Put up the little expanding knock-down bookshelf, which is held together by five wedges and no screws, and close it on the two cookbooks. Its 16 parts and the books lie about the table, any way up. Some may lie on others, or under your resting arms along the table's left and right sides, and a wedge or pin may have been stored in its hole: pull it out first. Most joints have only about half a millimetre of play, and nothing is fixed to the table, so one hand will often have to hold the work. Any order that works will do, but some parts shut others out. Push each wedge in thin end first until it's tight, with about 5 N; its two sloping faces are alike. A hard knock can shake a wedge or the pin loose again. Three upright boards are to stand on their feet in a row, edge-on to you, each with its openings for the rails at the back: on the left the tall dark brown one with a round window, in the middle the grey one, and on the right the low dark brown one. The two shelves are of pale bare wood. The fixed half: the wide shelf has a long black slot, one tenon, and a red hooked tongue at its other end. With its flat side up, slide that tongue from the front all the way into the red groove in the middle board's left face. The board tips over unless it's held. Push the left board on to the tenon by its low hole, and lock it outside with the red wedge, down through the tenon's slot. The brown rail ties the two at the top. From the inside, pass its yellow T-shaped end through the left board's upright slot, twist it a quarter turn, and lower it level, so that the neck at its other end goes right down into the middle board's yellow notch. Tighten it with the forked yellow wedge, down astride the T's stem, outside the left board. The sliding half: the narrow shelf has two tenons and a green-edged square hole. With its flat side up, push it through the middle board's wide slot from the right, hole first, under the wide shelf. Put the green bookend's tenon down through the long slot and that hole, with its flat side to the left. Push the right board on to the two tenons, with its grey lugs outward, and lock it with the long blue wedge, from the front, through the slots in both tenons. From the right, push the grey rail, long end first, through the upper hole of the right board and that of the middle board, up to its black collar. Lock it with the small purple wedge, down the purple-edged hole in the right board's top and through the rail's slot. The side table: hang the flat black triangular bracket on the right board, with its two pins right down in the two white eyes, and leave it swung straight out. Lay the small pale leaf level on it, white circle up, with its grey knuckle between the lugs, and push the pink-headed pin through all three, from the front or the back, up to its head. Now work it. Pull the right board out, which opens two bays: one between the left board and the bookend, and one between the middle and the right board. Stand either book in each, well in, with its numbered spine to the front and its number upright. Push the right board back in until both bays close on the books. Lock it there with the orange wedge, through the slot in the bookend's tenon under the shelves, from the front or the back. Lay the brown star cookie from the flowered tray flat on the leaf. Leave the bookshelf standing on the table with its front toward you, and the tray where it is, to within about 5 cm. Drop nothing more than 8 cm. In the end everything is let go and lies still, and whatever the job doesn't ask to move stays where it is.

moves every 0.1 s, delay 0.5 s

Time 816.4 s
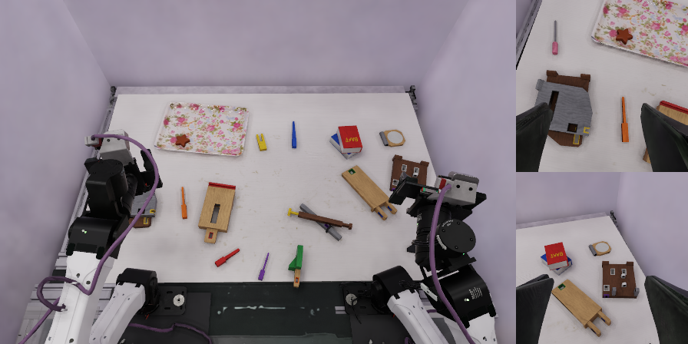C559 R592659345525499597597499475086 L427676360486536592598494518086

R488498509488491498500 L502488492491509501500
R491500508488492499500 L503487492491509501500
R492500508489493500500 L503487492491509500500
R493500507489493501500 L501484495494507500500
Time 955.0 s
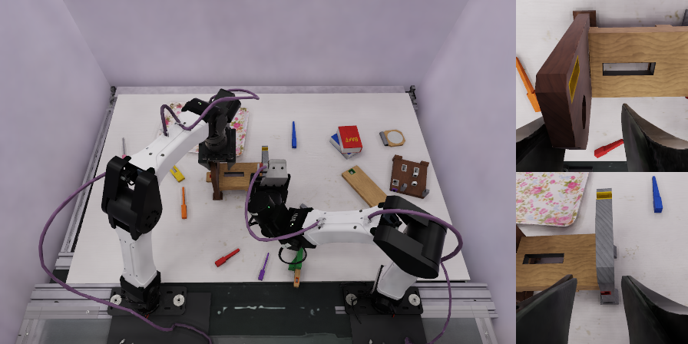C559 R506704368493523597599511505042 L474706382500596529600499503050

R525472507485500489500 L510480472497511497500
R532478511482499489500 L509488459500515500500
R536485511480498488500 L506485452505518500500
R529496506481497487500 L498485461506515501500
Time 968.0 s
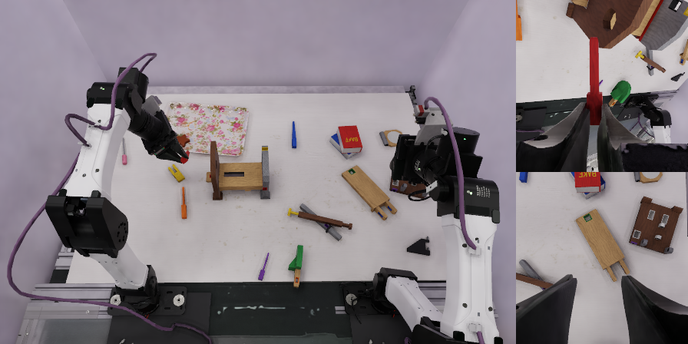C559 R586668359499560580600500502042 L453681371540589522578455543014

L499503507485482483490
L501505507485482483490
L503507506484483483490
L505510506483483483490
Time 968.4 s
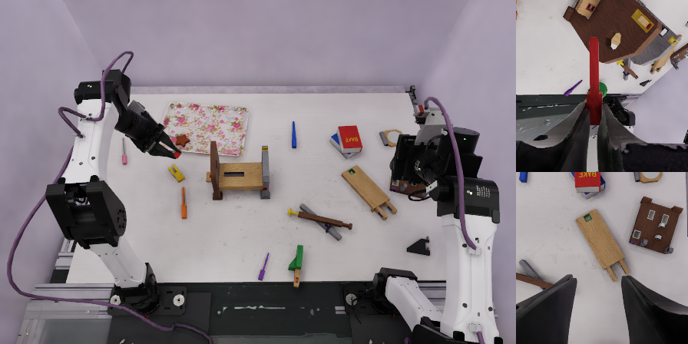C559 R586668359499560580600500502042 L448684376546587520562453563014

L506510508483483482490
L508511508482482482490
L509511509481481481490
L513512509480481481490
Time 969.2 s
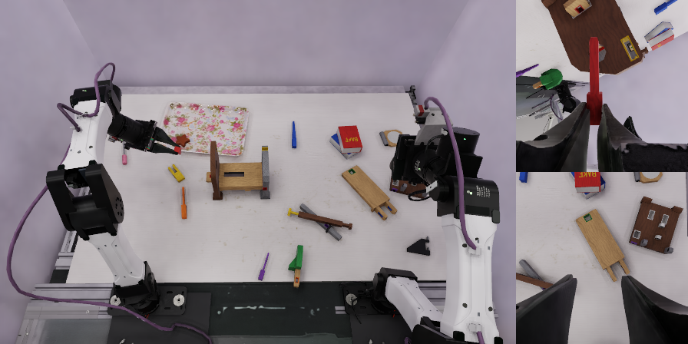C559 R586668359499560580600500502042 L447690382560579516526462589014

L534517500480489482490
L528510500485492485490
L523509498488494488490
L518509497491496490490
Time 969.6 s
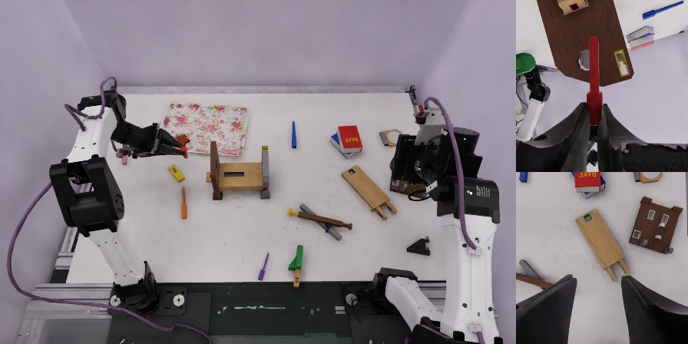C559 R586668359499560580600500502042 L450695385567573514505477597014

L517512494491497492490
L514509494492498493490
L513508495493499493490
L510507495494499493490
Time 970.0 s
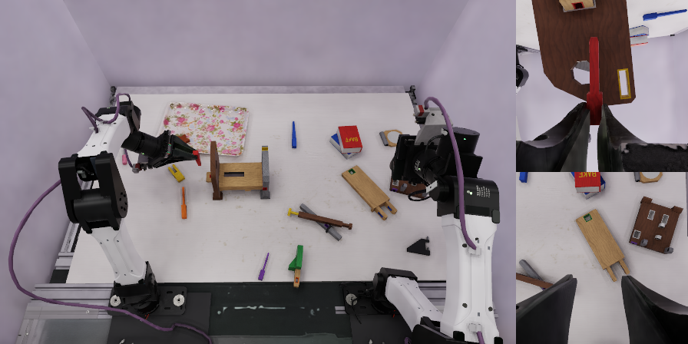C559 R586668359499560580600500502042 L457701385573568509498489599014

L509508494493499494490
L510509493493499494490
L510508493493499494490
L510508493493499494490
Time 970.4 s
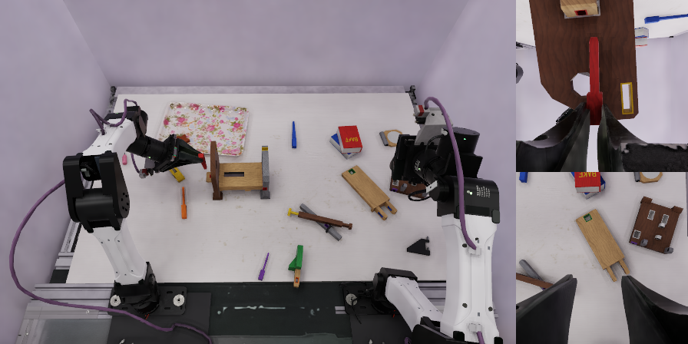C559 R586668359499560580600500502042 L461704384574566509496492600014

L509507493493499494490
L508504494494499494490
L507502493494499494490
L506500493494499494490
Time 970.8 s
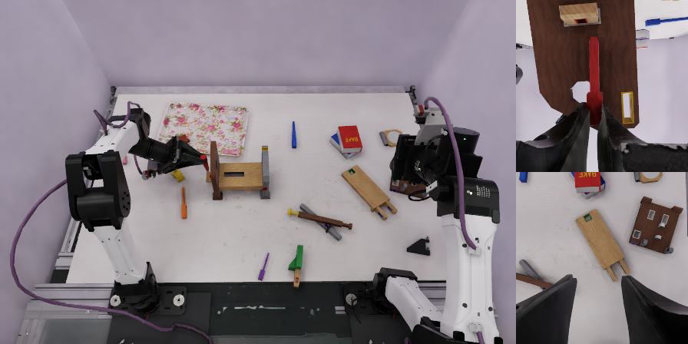C559 R586668359499560580600500502042 L462707384575566508496493600014

L506499493494499494490
L506499493493499494490
L506499493493499494490
L505499493494499495490
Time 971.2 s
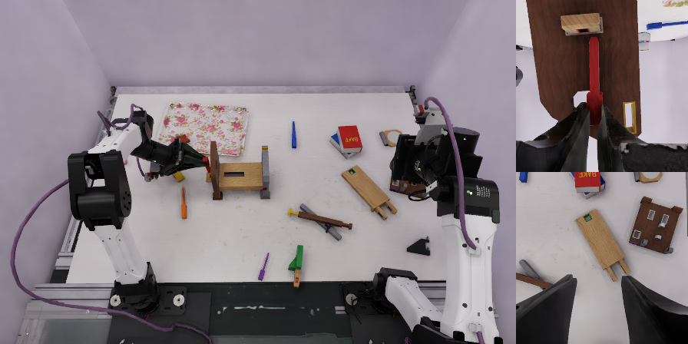C559 R586668359499560580600500502042 L463709384575566508496493600014

L503499494495500497490
L502499496497500498490
L501499498
hold
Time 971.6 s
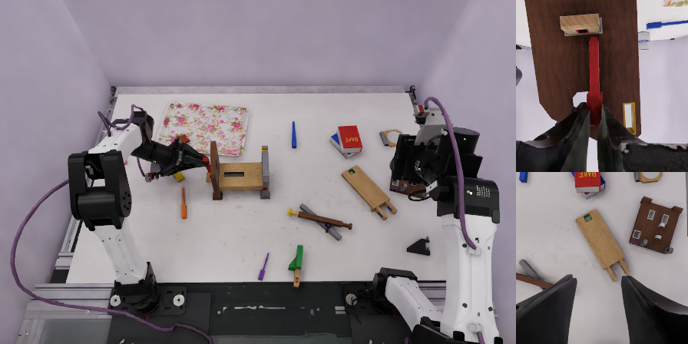C559 R586668359499560580600500502042 L463709384575565508495493600014

hold
hold
hold
hold
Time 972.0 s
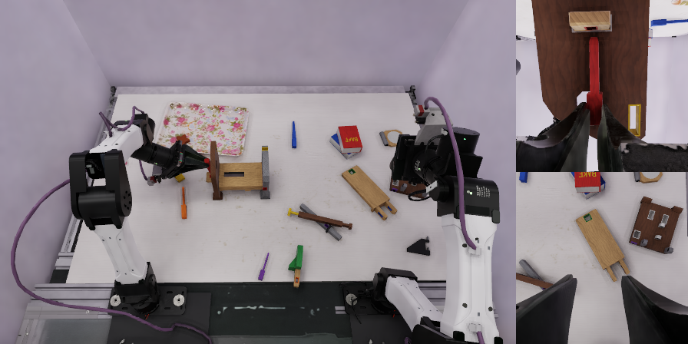C559 R586668359499560580600500502042 L464709383578563506495498600014

L500503501500500500490
L502506501499500499490
L502506501
L501505501
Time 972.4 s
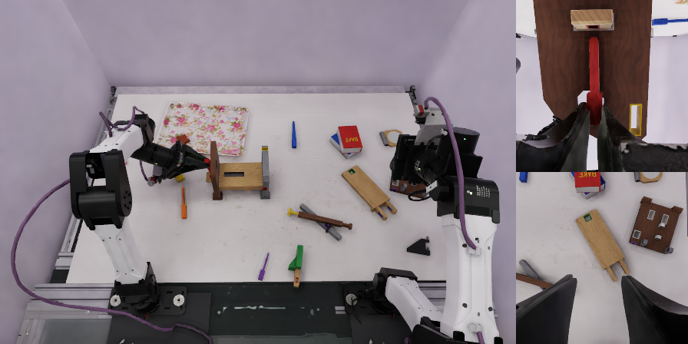C559 R586668359499560580600500502042 L464709383578562505495498600014

L501503501
L501503501
L501504501
L501505501
L501507501
L502509501
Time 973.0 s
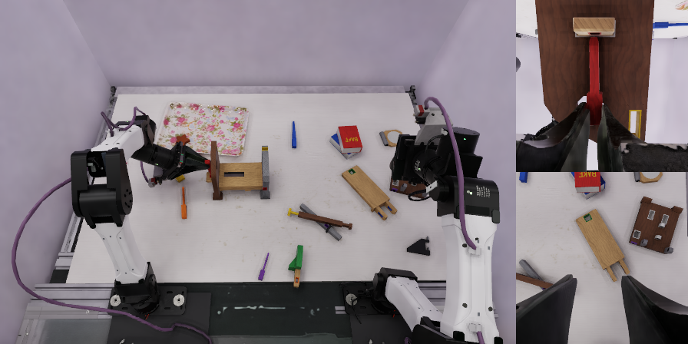C559 R586668359499560580600500502042 L464710383578562504495500600014

L502510501
L502511501
L502510500
L502507500
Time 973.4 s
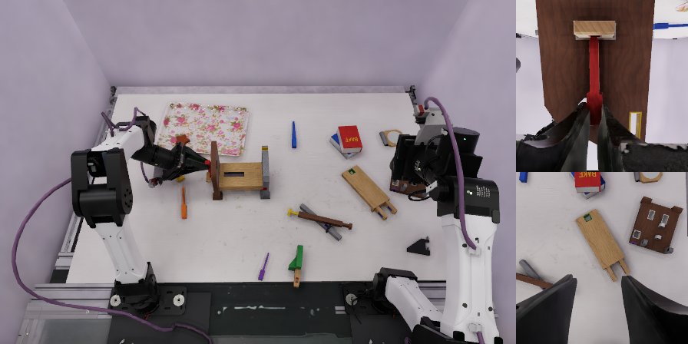C559 R586668359499560580600500502042 L464711383578562504495500600014

L502505500
L501504500
L501504500
L501504500
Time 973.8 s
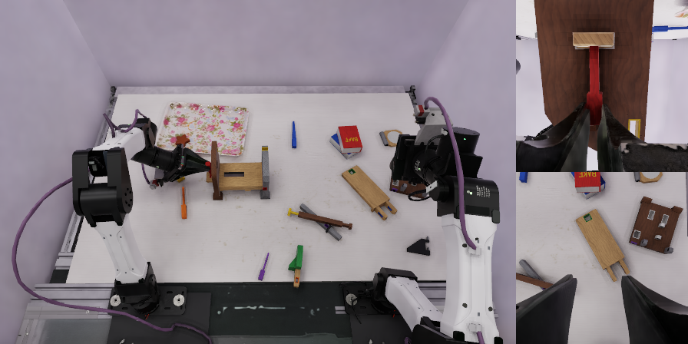C559 R586668359499560580600500502042 L464713383579562504494500600014

L501504500
L501504500
L501503500
L500503500
L500503500
L500503500
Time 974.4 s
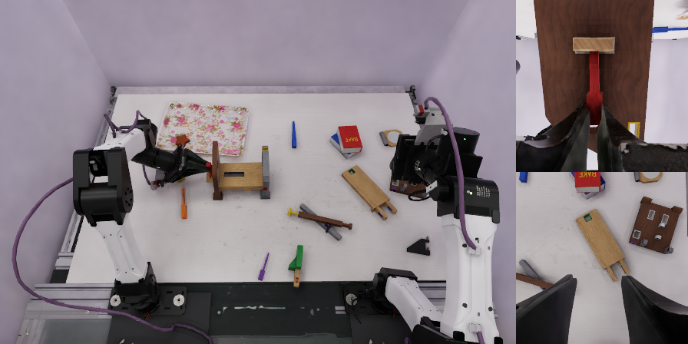C559 R586668359499560580600500502042 L465714383579561505494500600014

L500503500
L500503500
L503509500
L505515500500501503490
L505518500500501502490
L503515501
L497513500499499502490
L493516498497499505490
L491522497496499508490
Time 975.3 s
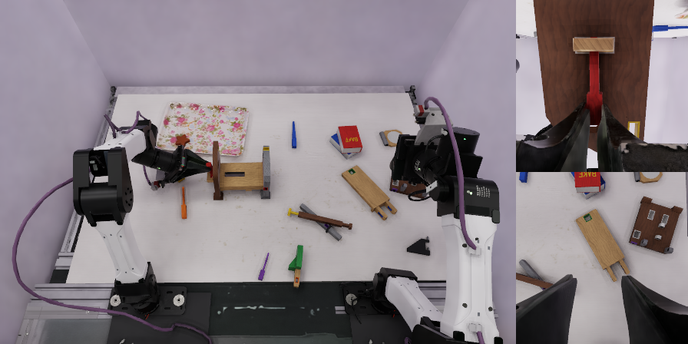C559 R586668359499560580600500502042 L465714383579561505494500600014

L489527495495499511490
L490526496495499510490
L490526496495499510490
L492519497497499507490
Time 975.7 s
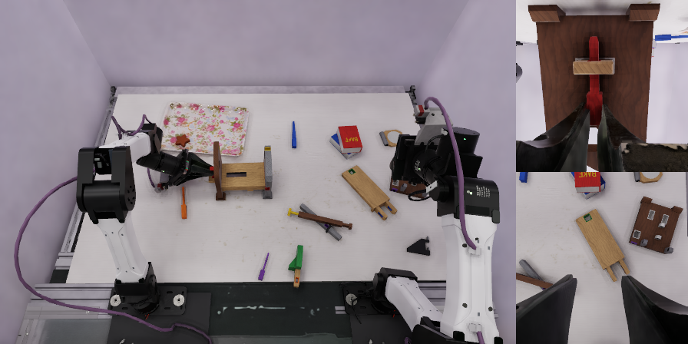C559 R586668359499560580600500502042 L467718382579561504496500600014

L494513499498500505490
L496507500499500502490
L498501501500500500490
L498502501
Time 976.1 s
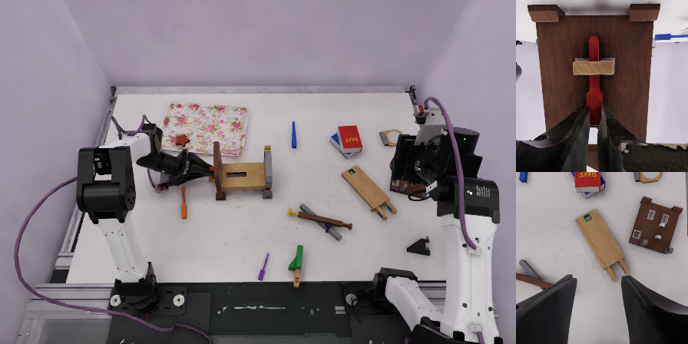C559 R586668359499560580600500502042 L467718382579561504495500600014

L497502501
L497502501
L497502501
L497502501
L497502501
L497502501
L497502501
L497502501
L497502501
L497502501
L497502502
L497502502
L499501501
L500500500500500500490
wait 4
R495492501497496499508 L500500499499500500525
R491484501494491497508 L500500498499500500525
R482485507494484495506 L497496497499501500523
R475492513493478494500 L494488496
R467512512491474494500 L490481497
R465519510491473494500 L487476499
R463521508493472494500 L480467503503499499500
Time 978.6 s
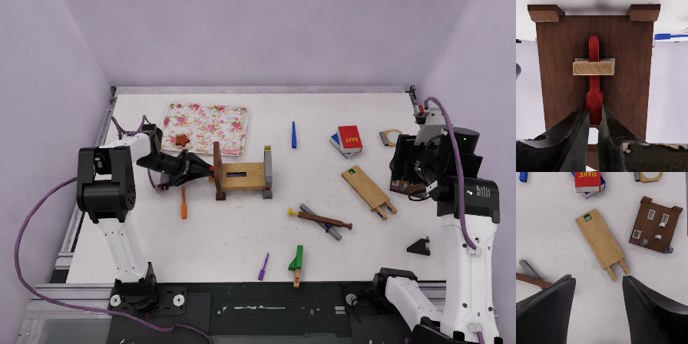C559 R586667359498560580600500502046 L467719382579561503495501600025

R463523506494472494500 L474459509505498499500
R462528503494471495500 L479463508506499499500
R462534503493471495500 L487470504505499499500
R461536502493471495500 L494478500504500499500
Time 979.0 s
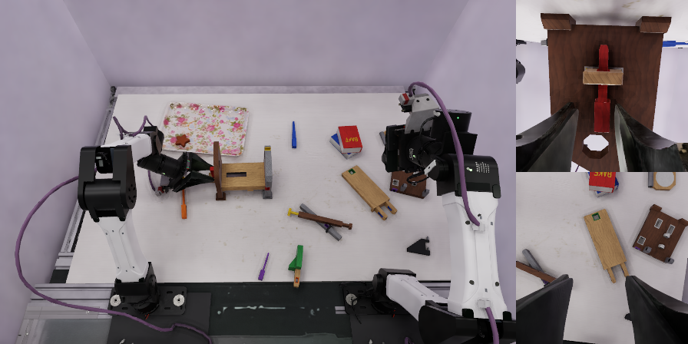C559 R579668365488568572598495522049 L467720380579561499497505600037

R460535501494471496500 L496480500504500499500
R470523500496478498500 L496480501505500499500
R471523498497478498500 L496480502505500499500
R469525496497477498500 L496481503505499499500
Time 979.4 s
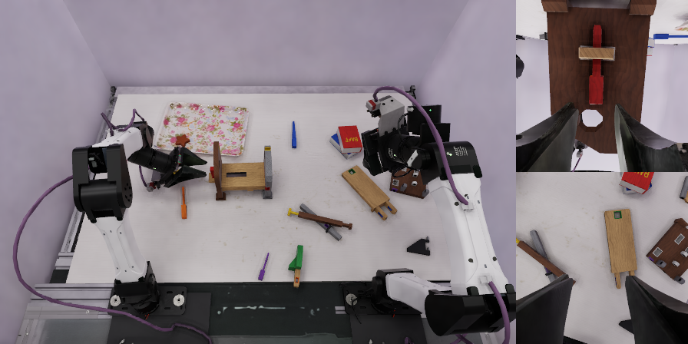C559 R571674366477573564590492542049 L461715382579562501495504600037

R473522495497480499500 L496482504505499499500
R469527493495478499500 L498488503504499499500
R469529492496478499500 L500495502
R473524493497481500500
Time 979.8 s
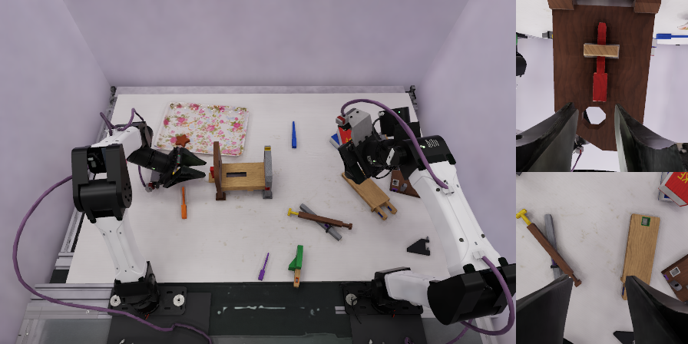C559 R561684366467579551577492563049 L461715381579562500496505600037

R469529489496479500500
R468529490496478500500
R471526491497480501500
R471531487495481500500
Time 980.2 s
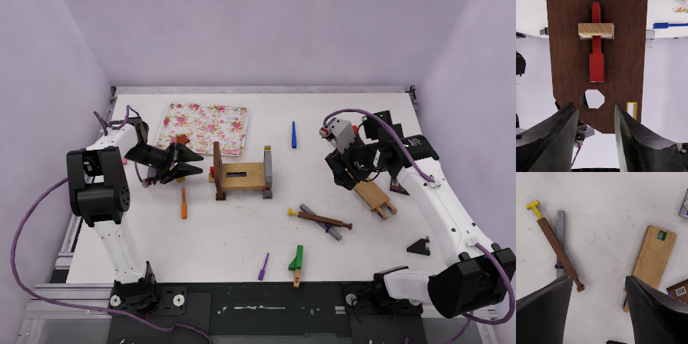C559 R555691365462582542566492575049 L460710382578562503496500600037

R472532485495482501500
R472533484495482501500 L501502500
R477525487496486501500 L501502500
R482522489496489501500 L500503500
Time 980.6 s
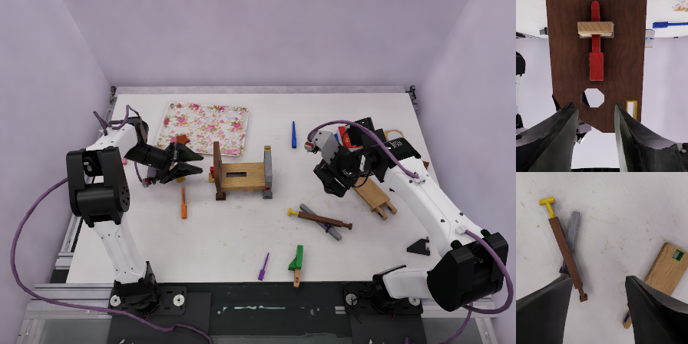C559 R548700363458585533552493585049 L460710382579562504496500600037

R485519491497492502500 L501503500
R486520489496492502500 L500503499
R487521487496493501500 L500503499
R487517489496493502500 L500503499
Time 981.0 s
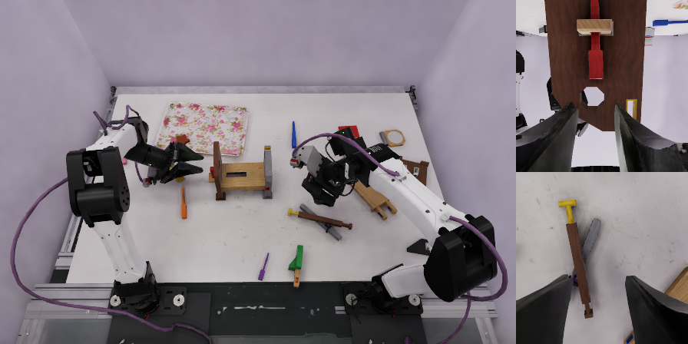C559 R542709360456587522538496592049 L460709382579561504496499600037

R488513490497494502500 L501503499
R490512491496495502500 L500502499
R491512490496495502500 L500502499
R491513489496495501500
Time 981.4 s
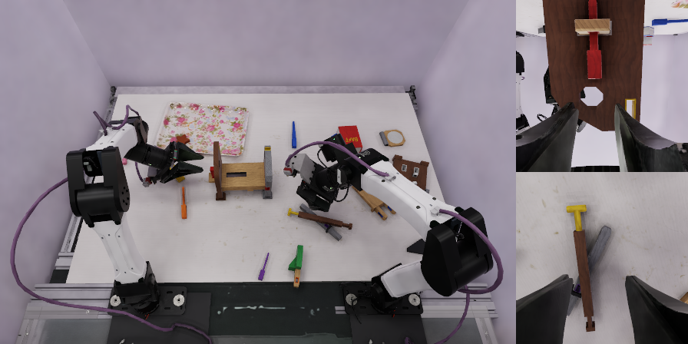C559 R539716358456588518533497594049 L460709382579561504496499600037

R491513488496495501500
R491509489496495501500
R493507491496496501500
R495505492496496502500
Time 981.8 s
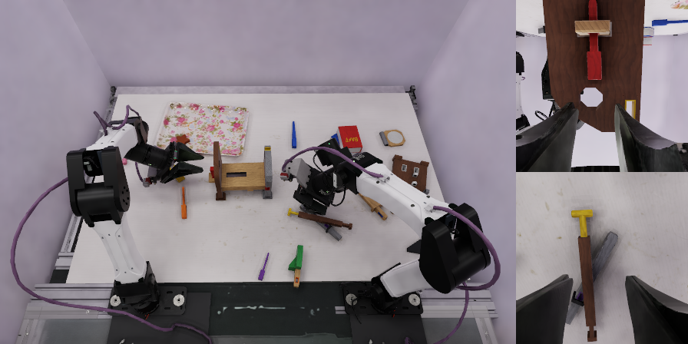C559 R538718358455588517531497595049 L460710382579561504496499600037

R495504492496497502500
R495503492497497502500
R495503491496496502500
R496503492497497501500
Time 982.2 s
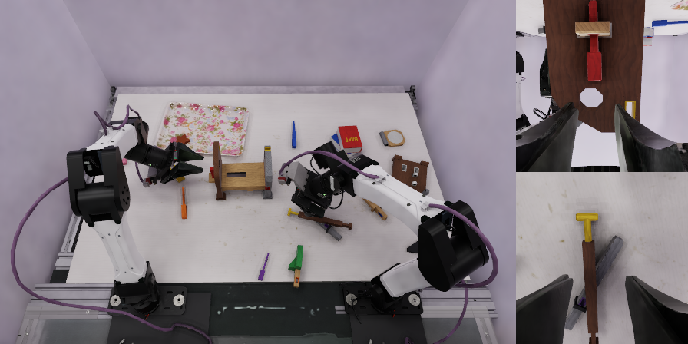C559 R536720357455588516530498595049 L460710382579561504496499600037

R497503493497497501500
R499502494
R501502496
R502501497
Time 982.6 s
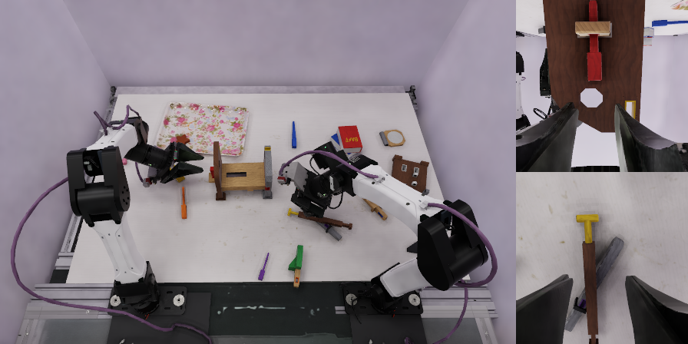C559 R536721357455588515529498596049 L460710382579561504496499600037

R502501498
R502501499
hold
hold
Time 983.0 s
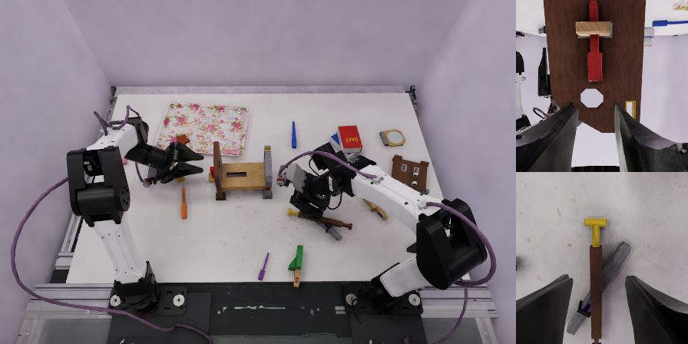C559 R535721355453587512527501596049 L460710382579561504496499600037

hold
hold
hold
R494508505502501501480
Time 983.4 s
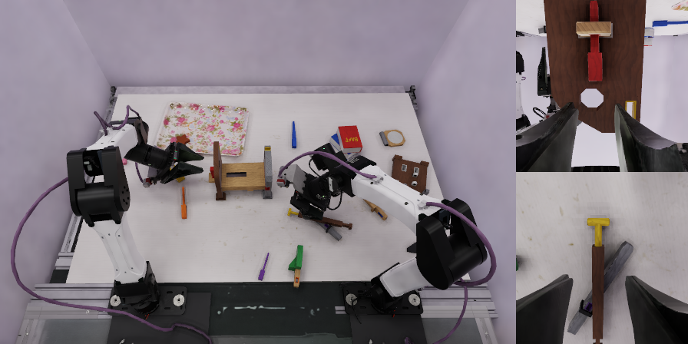C559 R535721355453587512526501597049 L460710382579561504496500600037

R490514508503501502480
R488517510504501502485
R488516510504501502500
R489511510504502502500
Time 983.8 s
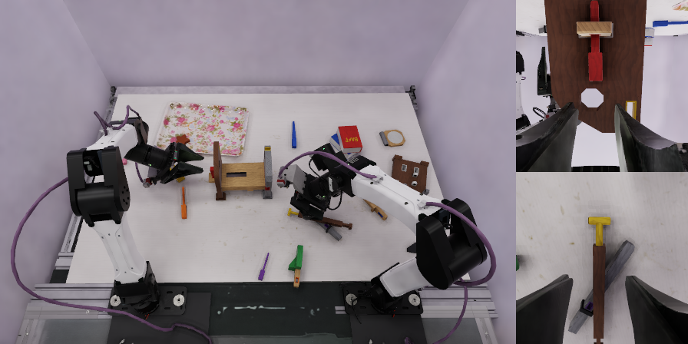C559 R535722355453588511526502597049 L460710382579561504496500600037

R491509509503503502500
R493508507502503501500
R495504507502503501500
R496504507502503501500
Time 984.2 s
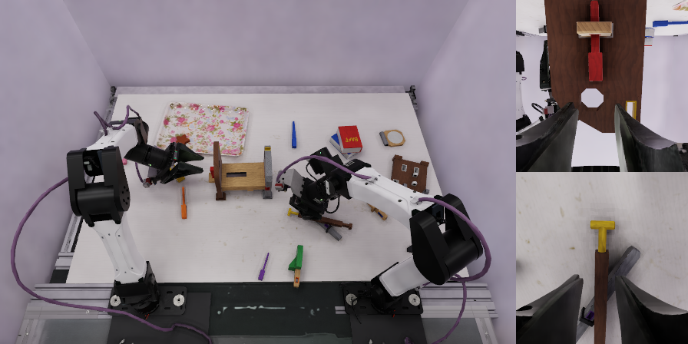C559 R534727354454588509525503597030 L460710382579561504496500600037

R496505506502503501500
R496507505502503500500
R495508504501503500500
R495505505502503500500
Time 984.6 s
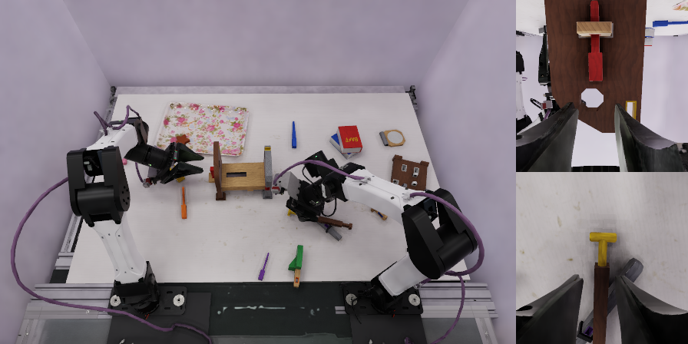C559 R532730354453588509524503597030 L460710382579561504496500600037

R497502507502504501500
R498500507503504501500
R498499507503504501500
R498498507502503500500
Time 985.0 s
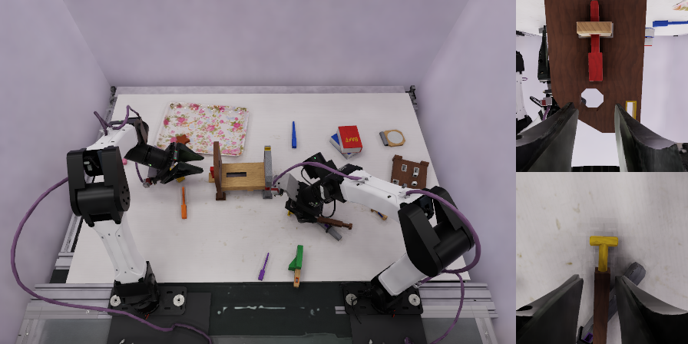C559 R532732354453588509523503597030 L460710382579561504496500600037

R499498507502503500500
R499497507502503500500
R499497507502502500500
R499497506
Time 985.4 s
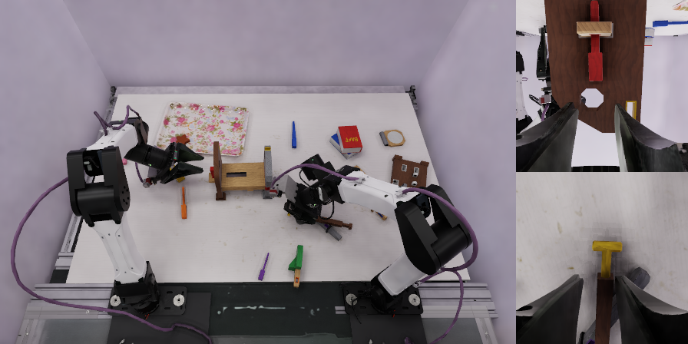C559 R531734354453588508523503597030 L460710382579561504496500600037

R499498504
R498498503
R498498503
R498497503
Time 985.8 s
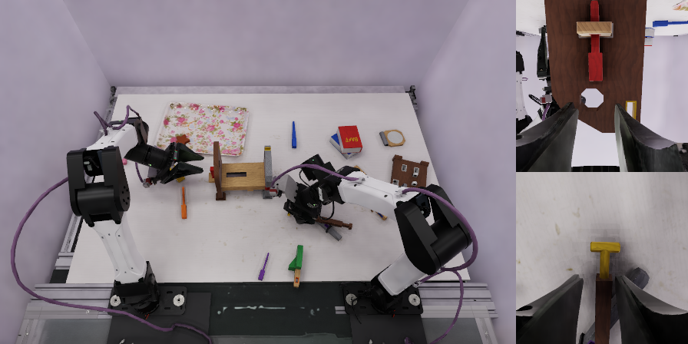C559 R531734354453588509525503597030 L460710382579561504496500600037

R498497503
R498497502
hold
hold
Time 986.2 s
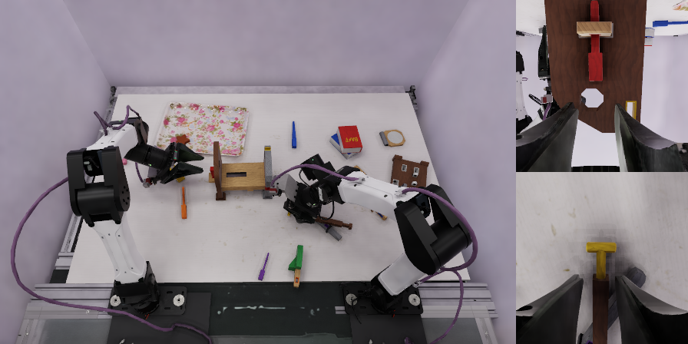C559 R531734355454588510526502597030 L460710382579561504496500600037

hold
R500500499500500500470
R500500499500500500470
R501500499500500500481
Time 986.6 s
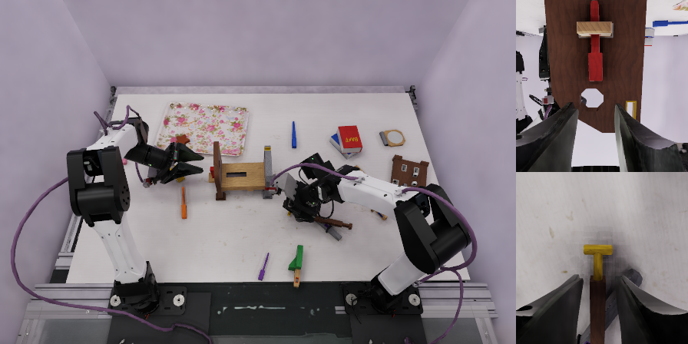C559 R531733356453588511526502597030 L460710382579561504496500600037

R500500499500500500487
R500500499500500500487
R500500500500500500487
hold
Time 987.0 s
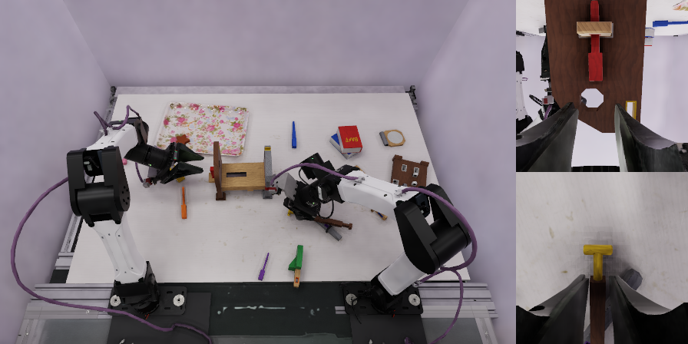C559 R531733356453588511526502597016 L460710382579561504496500600037

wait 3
R503489495498500499490 L493489511505501498500
R506478491496499497490 L486478522511502495500
R503464496499497497490 L483472529516503496500
R499454503503495498490 L483467532520504497500
R497453506506493499490 L488468526519505498500
R496461507508491499490 L493472519517505499500
R497468507510489498490 L494477516515505499500
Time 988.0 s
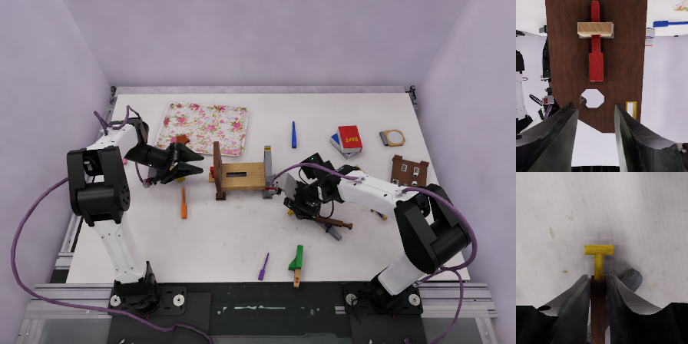C559 R531733356454588510526502596013 L460710383579561503496500600037

R496471508511489498490 L495479513514504499500
R494470511513488498490 L495479515514504500500
R490464516517486499490 L495476516516505501500
R487459519520485500490 L495473517518506502500
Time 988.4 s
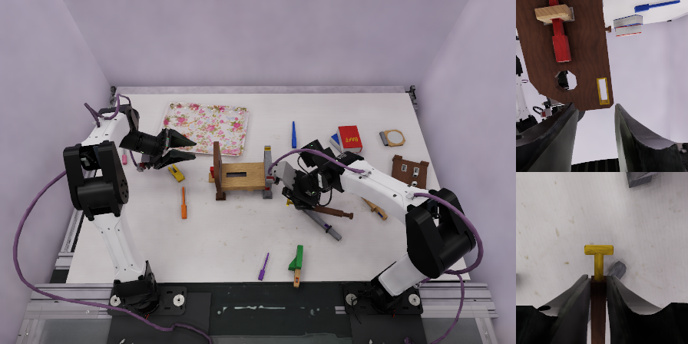C559 R528720359453587512524499597013 L455704391580559510498486599037

R490467514516487500490 L496477514516505501500
R490467515518486500490 L497477513517506502500
R489467516520485499490 L499477512517507503500
R485463518524484499490 L500473514520508504500
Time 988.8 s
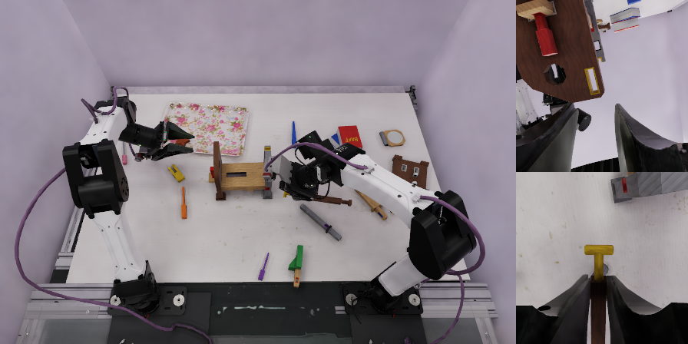C559 R525711363452586517513488598013 L453699395580559513502475597037

R481458520526483500490 L502471513522509505500
R479457522528483500490 L505472510523510506500
R478456524529483500490 L507474509523511507500
R478457524530483500490 L511474508523512509500
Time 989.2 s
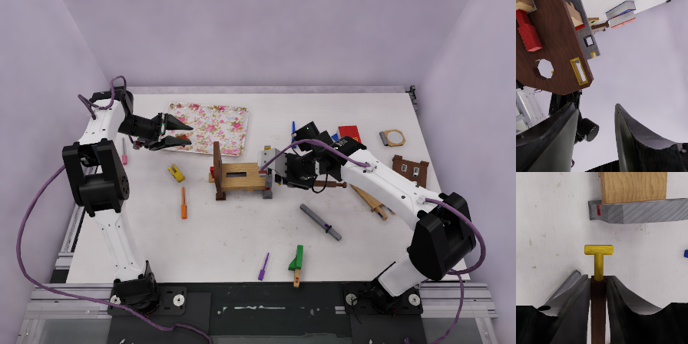C559 R521704367449583523503475597013 L452695398579559516507466594037

R477458523531483500490 L513473507524513510500
R477459521531484500490 L516472506526514511500
R476457520531485500490 L517471505527514511500
R477456519531486501490 L519470503528514512500
